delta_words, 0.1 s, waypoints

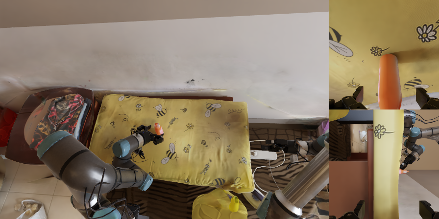R 400 1233 408, -99 0 14, 0 -100 0, 88. L -197 1124 480, 42 71 57, -80 0 60, 87. Camera 1687, -12 87 48, 99 13 0

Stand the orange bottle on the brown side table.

R away 1 tipaway 0 L right 9 down 13 away 12 tipaway 0 close 3
